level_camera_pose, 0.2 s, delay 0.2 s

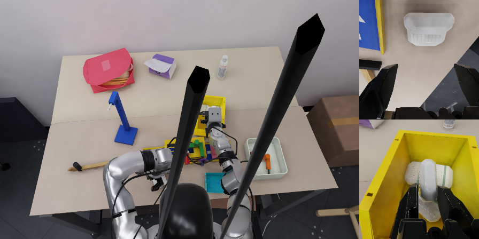R 137 938 552, -4 52 85, 100 1 4, 20. L -100 946 277, -22 97 -6, 33 2 -94, 73. Camera 1004, 0 87 49, 100 -1 0
R534735388496552585600501504020 L475737319478597494533502406073

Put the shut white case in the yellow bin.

R533734390496550587600500505010 L478738319475596492532501405074
